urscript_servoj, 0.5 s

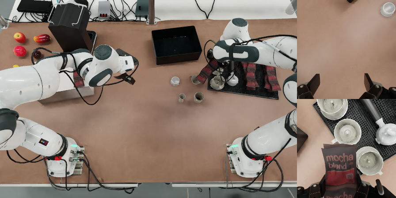R joints 18 1 -2 -135 4 137 57, 480 -373 163, 0 4 -100, -67 -74 -3, 57. L joints -24 -12 -24 -144 0 146 -14, 351 159 228, 21 -13 -97, -56 -83 -1, 84. Camera -191 18 1187, 40 1 -92, 0 -100 -1
servoj([0.3166, 0.0121, -0.0284, -2.3572, 0.0646, 2.3945, 0.9896]) # right
rq_move(94) # right
servoj([-0.4216, -0.2107, -0.4228, -2.5052, -0.0077, 2.5500, -0.2428]) # left
rq_move(16) # left

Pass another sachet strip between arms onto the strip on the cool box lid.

servoj([0.3996, 0.0108, 0.0649, -2.2851, 0.0010, 2.3137, 1.3133]) # right
rq_move(207) # right
servoj([-0.4598, -0.0662, -0.4791, -2.3130, 0.0324, 2.4596, -0.2070]) # left
rq_move(1) # left
